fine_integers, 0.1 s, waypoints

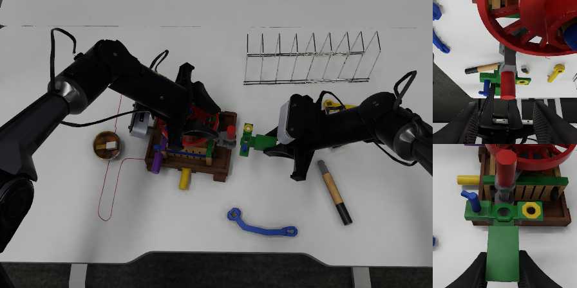R 329 -107 123, 12 69 -72, 99 -16 1, 24. L 342 11 186, -6 -71 -70, 100 -8 0, 45. Camera -7 -10 853, 42 1 -91, 2 -100 -1
32870,-10676,12295,-19259,-16501,-7907,2373,34229,1104,18553,18283,16942,-7754,4515

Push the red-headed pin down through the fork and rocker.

32870,-10678,12294,-19250,-16563,-7912,0,34071,-683,17181,18288,16938,-7752,3537
